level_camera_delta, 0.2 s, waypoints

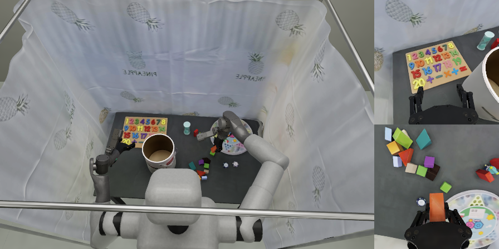R 172 1229 600, -12 99 -8, -20 5 98, 29. L -339 1155 605, 23 58 78, 96 1 -29, 72. Camera 1366, 0 85 53, 100 0 0

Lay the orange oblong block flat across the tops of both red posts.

R487499528501515513485
